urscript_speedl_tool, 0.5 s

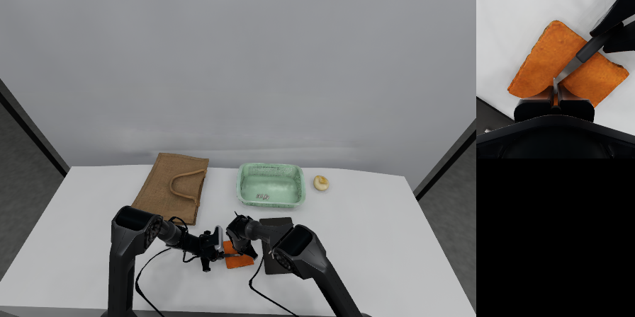R -1 970 396, 3 100 3, -72 0 69, 4. L -86 961 378, 61 79 6, -6 -2 100, 13. Camera 989, -1 74 67, 100 2 0

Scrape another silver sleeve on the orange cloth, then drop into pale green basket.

speedl(in_tool([0.000, 0.001, 0.001, -0.02, 0.00, 0.00]), a=5) # right
rq_move(255) # right
speedl(in_tool([0.011, -0.004, 0.014, 0.04, 0.03, -0.02]), a=5) # left
rq_move(255) # left
